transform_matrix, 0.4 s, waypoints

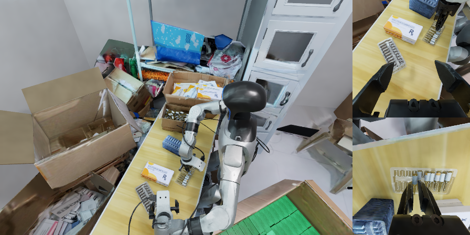R 166 66 26, -14 2 -99, 18 98 0, 9. L 214 285 115, 24 -68 -69, -94 -35 2, 82. Camera 92 515 920, 21 -65 -74, -95 -31 0
right matrix: -0.972 0.184 -0.143 0.166 0.183 0.983 0.024 0.066 0.145 -0.003 -0.989 0.026; gripper: 0.009
left matrix: 0.258 -0.935 0.241 0.214 -0.643 -0.353 -0.680 0.285 0.721 0.021 -0.692 0.115; gripper: 0.082

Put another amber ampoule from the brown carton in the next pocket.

right matrix: -0.972 0.185 -0.146 0.163 0.184 0.983 0.024 0.065 0.148 -0.004 -0.989 0.026; gripper: 0.003
left matrix: 0.259 -0.935 0.242 0.214 -0.642 -0.354 -0.680 0.285 0.721 0.021 -0.692 0.114
